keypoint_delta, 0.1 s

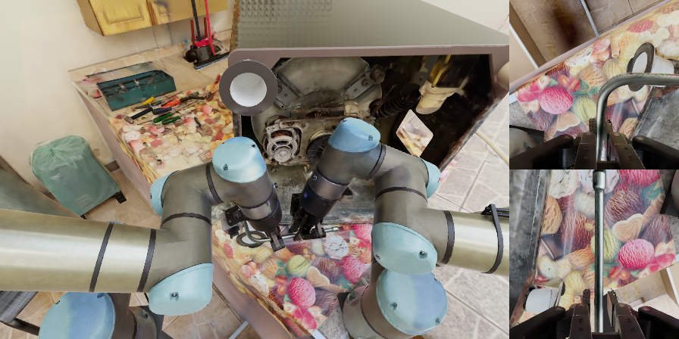R 107 555 309, -25 96 -11, 30 -3 -95, 21. L 54 544 293, 27 96 9, -29 -1 96, 11. Camera 717, 0 72 70, 100 0 0

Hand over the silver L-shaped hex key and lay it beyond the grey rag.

R513479505493500517505498477 L500500500503500490497500510
